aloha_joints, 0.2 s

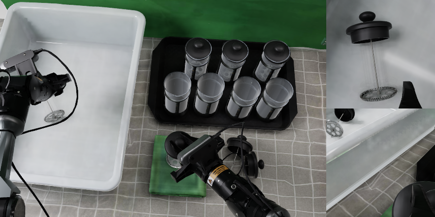R joints 43 90 -41 1 -23 -1, 321 6 159, 67 63 -39, 68 -73 -1, 26. L joints 6 99 -81 -1 48 -20, 438 346 156, 46 5 -89, 42 -89 17, 31. Camera 14 21 1014, 42 3 -91, 8 -100 0
[0.108, 1.727, -1.413, -0.015, 0.831, -0.357, 0.31, 0.747, 1.571, -0.717, 0.022, -0.399, -0.015, 0.26]

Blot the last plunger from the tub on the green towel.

[0.212, 1.863, -1.564, -0.100, 1.004, -0.285, 0.32, 0.744, 1.610, -0.701, 0.020, -0.369, -0.015, 0.00]
